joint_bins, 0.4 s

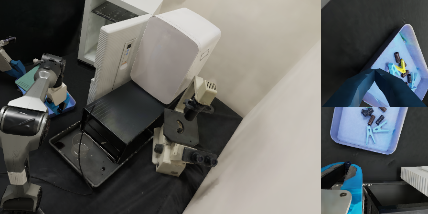R joints 43 95 -82 1 63 81, 305 -31 106, 18 15 -97, 98 8 20, 10. L joints 29 87 -48 -43 55 146, 329 276 47, 46 -37 -81, 53 -61 58, 0. Camera -109 -565 900, 71 23 -67, 57 -75 35

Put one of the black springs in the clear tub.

111 99 154 120 127 202 0 128 128 128 128 128 128 0
